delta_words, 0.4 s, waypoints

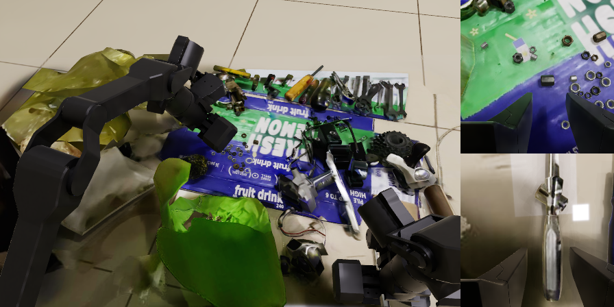R 240 684 312, 1 97 22, 100 0 -6, 31. L -51 645 668, 39 85 34, 66 -1 -75, 25. Camera 699, -1 73 68, 100 2 0

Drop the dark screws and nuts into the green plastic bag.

R left 7 up 50 away 13 tipaway 2 ccw 3 tipleft 1 open 1 L right 13 down 23 away 10 ccw 2 open 1
